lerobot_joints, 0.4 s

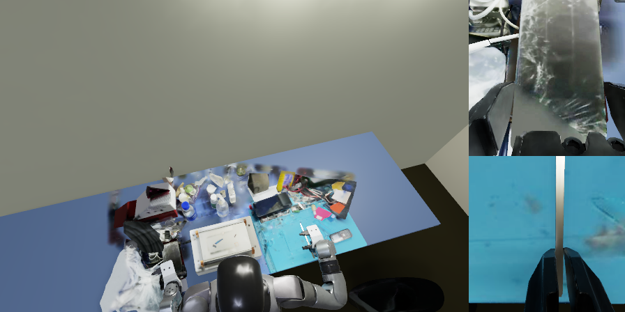R joints 1 -56 -13 -14 29 83 32, 182 -316 13, 24 6 -97, 18 -98 -2, 7. L joints 49 29 27 -49 -54 43 14, 128 270 32, 66 16 -73, 24 -97 1, 72. Camera -87 11 1150, 56 -2 -82, -6 -100 -2
{"right_j1.pos": 1.1, "right_j2.pos": -55.8, "right_j3.pos": -13.3, "right_j4.pos": -14.3, "right_j5.pos": 29.1, "right_j6.pos": 82.7, "right_j7.pos": 31.9, "right_grip.pos": 8, "left_j1.pos": 49.1, "left_j2.pos": 28.6, "left_j3.pos": 26.8, "left_j4.pos": -49.4, "left_j5.pos": -53.8, "left_j6.pos": 42.7, "left_j7.pos": 14.5, "left_grip.pos": 89}

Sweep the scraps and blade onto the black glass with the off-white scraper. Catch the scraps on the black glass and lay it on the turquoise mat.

{"right_j1.pos": 1.2, "right_j2.pos": -56.5, "right_j3.pos": -14.7, "right_j4.pos": -16.0, "right_j5.pos": 29.9, "right_j6.pos": 85.7, "right_j7.pos": 32.0, "right_grip.pos": 0, "left_j1.pos": 52.2, "left_j2.pos": 28.0, "left_j3.pos": 26.5, "left_j4.pos": -49.7, "left_j5.pos": -51.5, "left_j6.pos": 40.3, "left_j7.pos": 11.6, "left_grip.pos": 73}
